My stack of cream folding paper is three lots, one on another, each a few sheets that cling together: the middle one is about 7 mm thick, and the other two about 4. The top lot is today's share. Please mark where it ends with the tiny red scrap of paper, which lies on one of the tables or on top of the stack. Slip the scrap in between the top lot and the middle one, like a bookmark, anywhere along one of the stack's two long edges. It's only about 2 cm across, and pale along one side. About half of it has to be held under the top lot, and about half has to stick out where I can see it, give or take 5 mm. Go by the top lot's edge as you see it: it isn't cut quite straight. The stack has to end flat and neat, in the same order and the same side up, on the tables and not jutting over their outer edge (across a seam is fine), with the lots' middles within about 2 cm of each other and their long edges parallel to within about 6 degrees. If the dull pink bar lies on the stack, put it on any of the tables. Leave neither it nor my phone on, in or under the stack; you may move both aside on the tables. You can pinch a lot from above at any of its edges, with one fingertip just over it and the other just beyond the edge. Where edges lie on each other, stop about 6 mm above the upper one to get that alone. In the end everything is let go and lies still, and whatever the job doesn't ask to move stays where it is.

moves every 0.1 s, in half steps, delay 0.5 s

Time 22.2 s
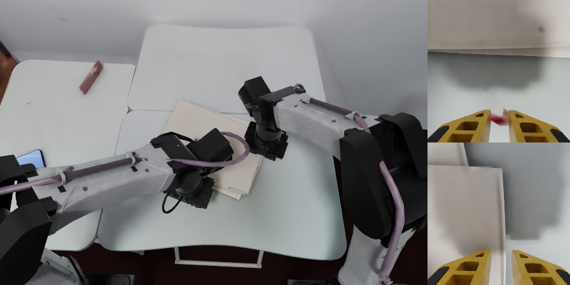C561 R535670332507599512592499462015 L490665302504599512593500463013

R500500500500500500505
R500492500 L502492500
R500486500 L502482500
R500474502 L518480506
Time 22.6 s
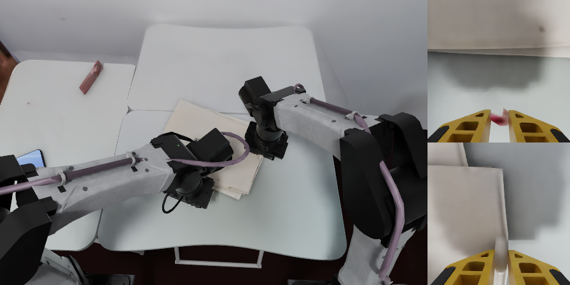C561 R535670332507599512592499462009 L490665302504599512593500463013

R498466504 L531482509
R496462516504498500500 L545496511
R493462525504494500500 L550512507
R497468534504492500500 L544522504
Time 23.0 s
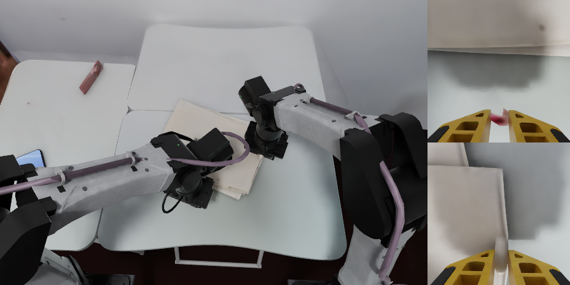C561 R535670332506599512592499462009 L490665302504599512593501463013

R498480536502490500500 L540520504500500502500
R503494530500490500500 L534518503
R501498526498488500500 L530516505
R502498518498490500500 L524514504
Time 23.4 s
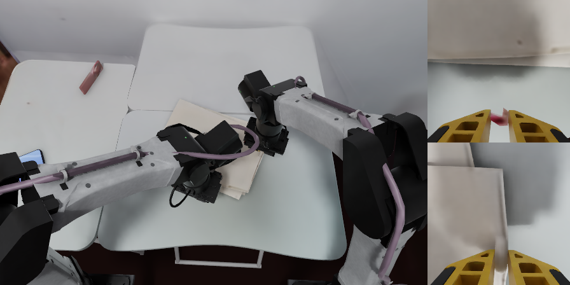C561 R534666333507599512593498462009 L496661304506599513593500463013

R501498512500492500500 L520512504
R500500504 L514510503
L508508503
L504508502
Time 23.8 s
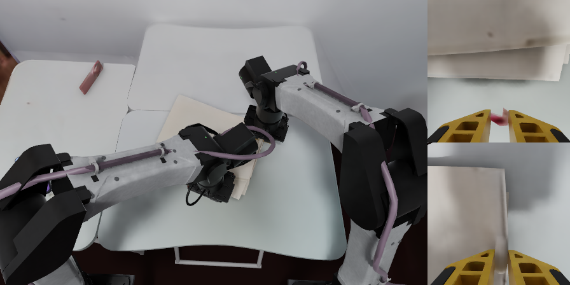C561 R534662340506599514594499465009 L502663305505599512593500462013

L504508502
L504508502
L504508502
L502506500
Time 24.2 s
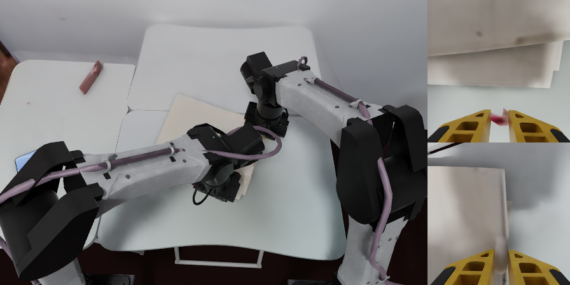C561 R534662342505599514595499468009 L504664306505599512593500462013

hold
hold
hold
hold
hold
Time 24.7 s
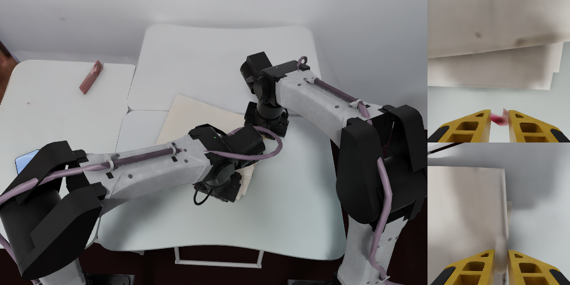C561 R534662342505599514595499469009 L505665306505599512593500463013

hold
hold
L514508505
L529514511498502502500
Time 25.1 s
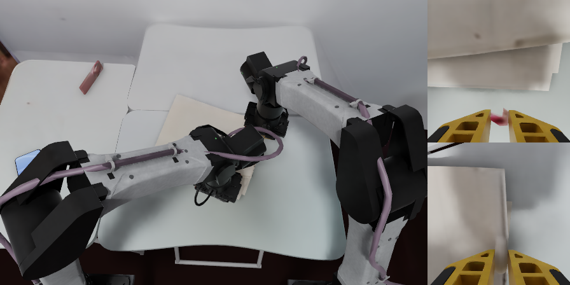C561 R534662342505599514595499469009 L505665306505599512593500463013

L539518514
L539518514500504500500
L529516509
L523516508
L514512505
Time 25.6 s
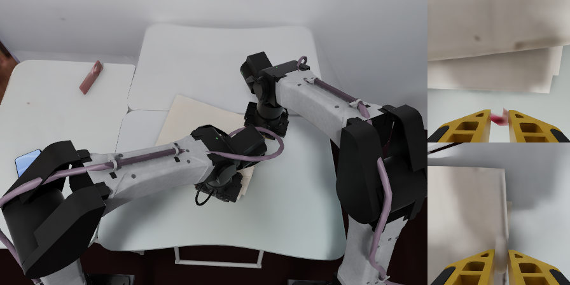C561 R534662342505599514595499469009 L506666306504599512593501463013

L508510505500502500500
L504504502
hold
hold
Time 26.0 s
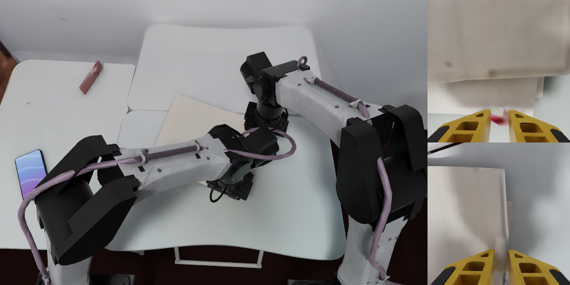C561 R534662342505599514595499469009 L512670308504599512592501461013

hold
hold
hold
L500500500500502500514
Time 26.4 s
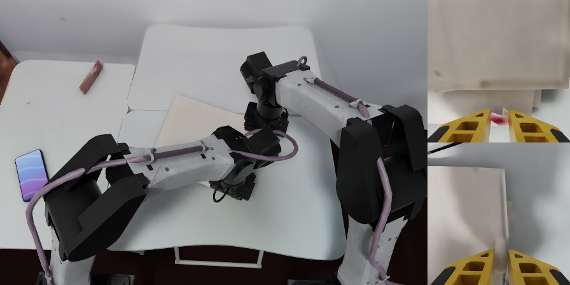C561 R534662342505599514595499469009 L513671309504599512592501461013

L500500500500502500508
hold
hold
hold
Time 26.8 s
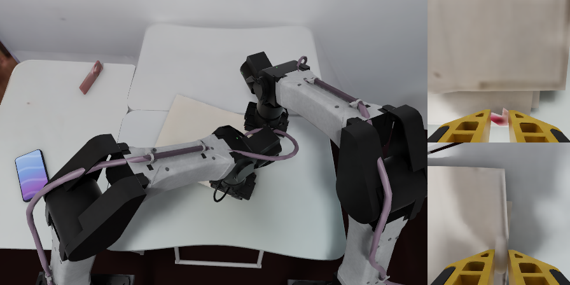C561 R534662342505599514595499469009 L513671309504599512592501461013

hold
hold
L502488500502500496500
L506474503505500494500
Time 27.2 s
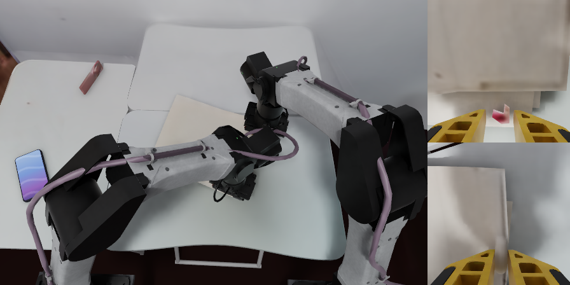C561 R534662342505599514595499469009 L513671309504599512592501460021

L491464491
L478454480502500498500
R496500498 L458454460500500498500
R490500497500502500500 L439466444498498502500
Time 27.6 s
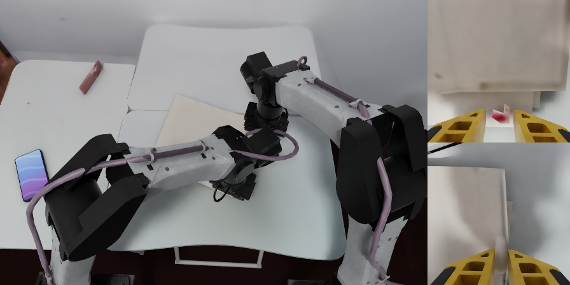C561 R534662342505599514595499469009 L514671309504599512592501460021

R493500489500504500500 L441482446
R494500481500508500500 L450490455
R495502471500510500500 L465492470
R498506462498510498500 L478490482
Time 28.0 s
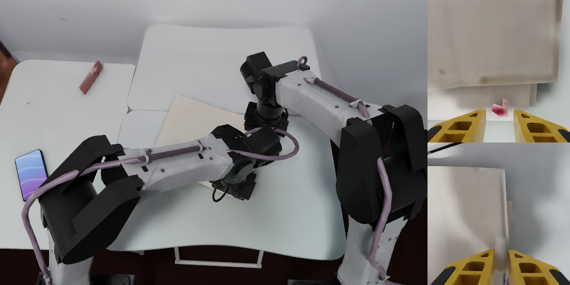C561 R534662342505599514595499469009 L513668308505599513592500460021

R502508460500508498500 L487490491
R501502470504508500500 L487492491
R502494480506506501500 L487492491
R503488486506504501500 L487492491
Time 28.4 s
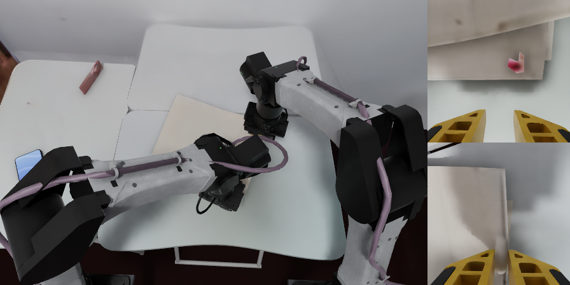C561 R533662341505599513595499468009 L506666301504599512591501459021

R501486488506502501500 L493490493
R501484488506502501500 L496494496
R501484490506502501500 L496500498
R501484490506502501500 L494502497
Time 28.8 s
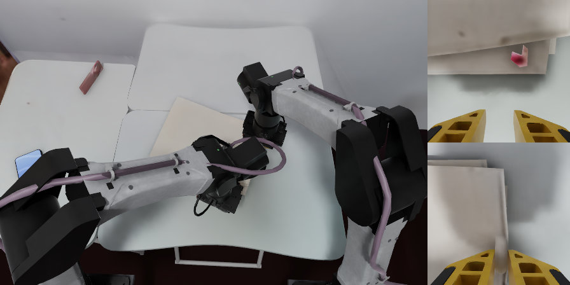C561 R534666337506599510593497465009 L505666300504599512591501459021

R501484490506502501500
R501486492
R500492496
hold
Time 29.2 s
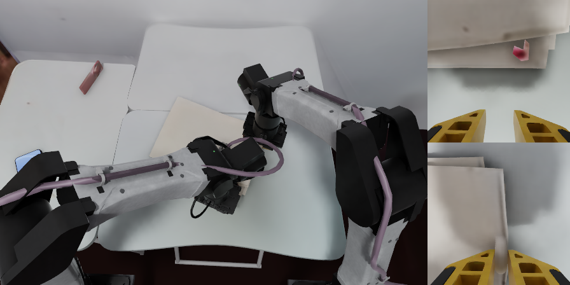C561 R534667337506599510593497464009 L504665300505599512592500460021

hold
hold
hold
hold
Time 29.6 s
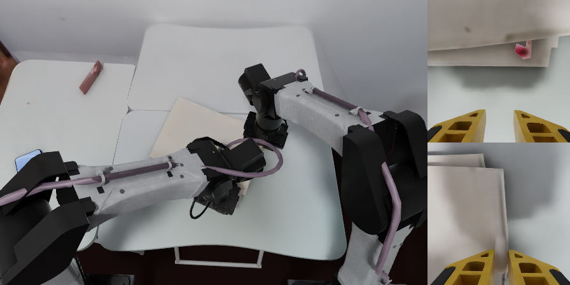C561 R534665336506599512593499463009 L504665299505599512592501460021

hold
R500500496
R501502492500502500500
R499500490
R497498490500504500500
R499498492
R499502494
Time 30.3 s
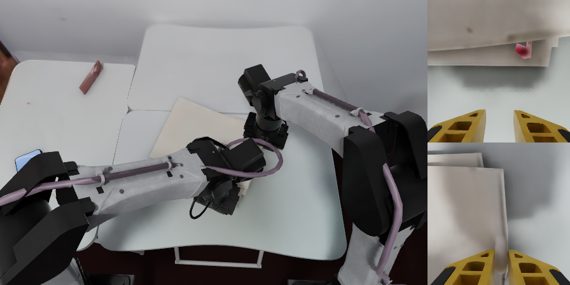C561 R534665335506599512593499463009 L504665299504599512592501461021

R502508498
R502514498
R502514498
R502514498
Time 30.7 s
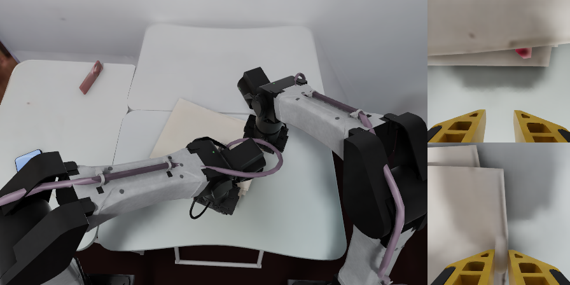C561 R534665334507599512593498462009 L504665299504599512592501461021

R502512498
R502510498
R502508498
R502508500
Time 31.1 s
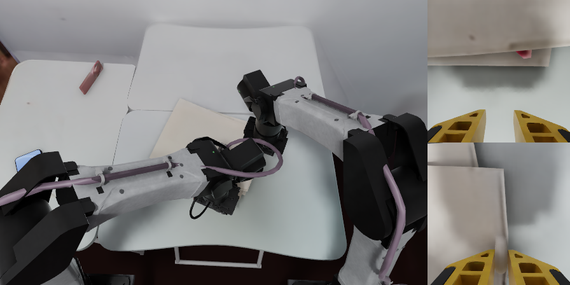C561 R534666333507599512592498462009 L504665299504599512592501461021

R502506500
R502506500
R502506500
R502506500
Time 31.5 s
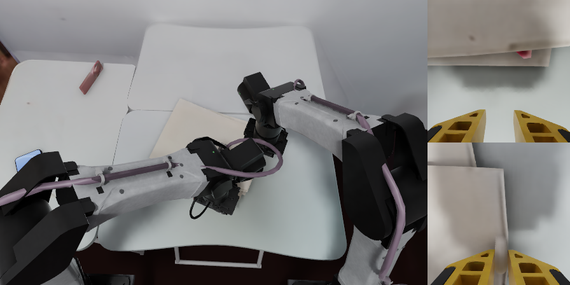C561 R534668333507599513592499462009 L504665299504599512592501461021

R502506498
R502506500
R500506498
R500506498
R500506498
R500506498
R500506498
R500506498498500500514
R500504498498500500510
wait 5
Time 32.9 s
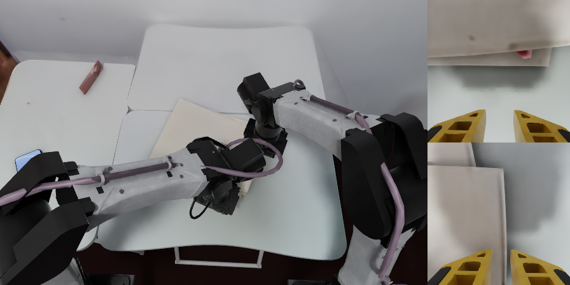C561 R534668333507599513592499462017 L504665299504599512592501461021

R498488502504500502500 L494484501504500498515
R497476506508500503500 L488468501506500497515
R500450504508500503500 L478444502513500495531
R504424502508500503500 L474430503515500493524
R520386498512500501524 L471432505517500494521
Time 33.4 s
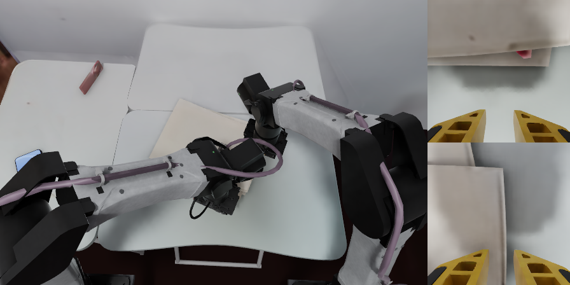C561 R534668333507599512592498462019 L504665299504599512592501461021

R530354505522500504524 L473442505517502496511
R541354510528498503538 L477462506512502499505
R551370509528498499528 L481476504508502501500
R546404507524498496512 L487490505
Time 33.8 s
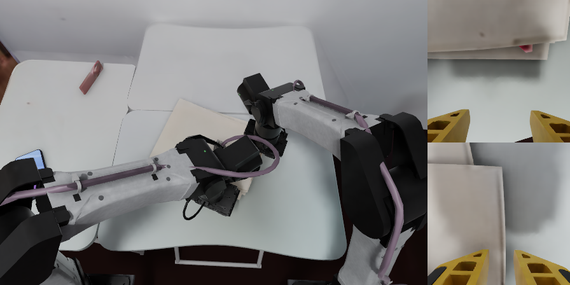C561 R535668331508599510592497462019 L501658299506599516592500461053

R540424506521496494500 L492500503
R525446507517496496500 L496504502
R516458506512498497500 L496506502
R512468505510498497500 L496506502
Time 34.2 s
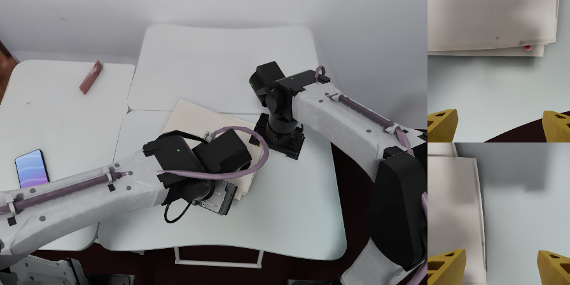C561 R540653328508599512592497461063 L498648299511596524592499461069

R510468505510498497500 L496506502
R510468505510498497500 L498504502
R510468505510500499500
R508472505508500499500
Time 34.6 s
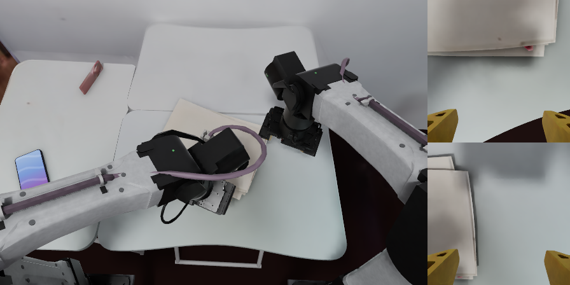C561 R545646327509598517592498461069 L497646299511596525592500460069

R503480506506500499500
R499488506
R497492508
R497494506
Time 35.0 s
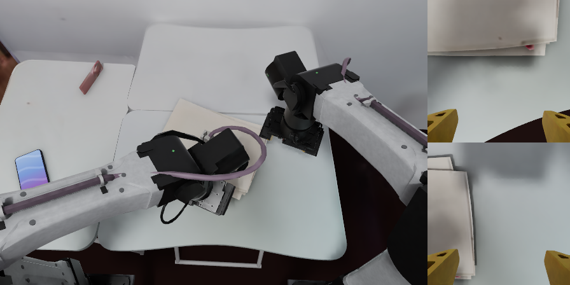C561 R545645327510598518592498462069 L497647299511596525591500459069

R498496504
R498498502
hold
hold
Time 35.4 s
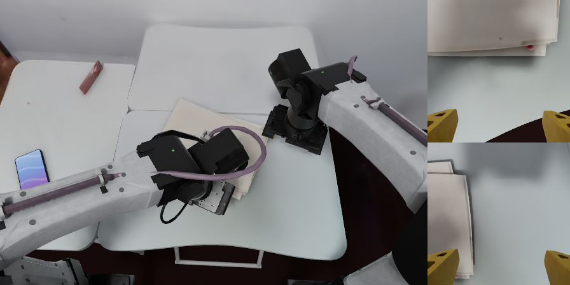C561 R547643327511597520592497462069 L497647299511596525591501459069

hold
hold
hold
hold
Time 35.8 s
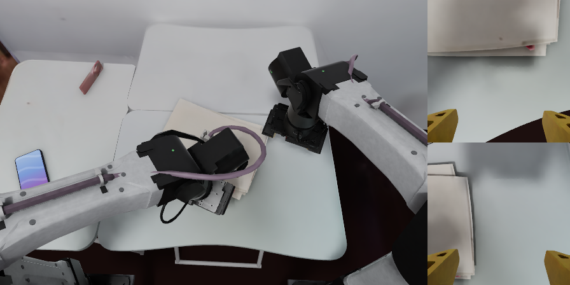C561 R546642328511597521592498462069 L497647299511596525591501459069

hold
hold
hold
hold
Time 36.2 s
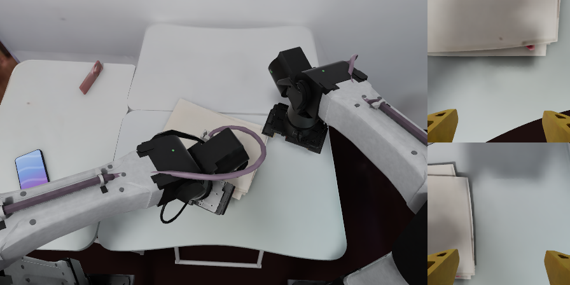C561 R546642328511597521592498462069 L497647299511596525591501459069

hold
hold
hold
hold
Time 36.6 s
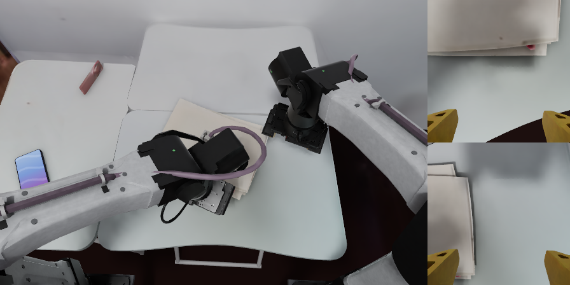C561 R546642328511597521592498462069 L497647299510596525591501459069

done
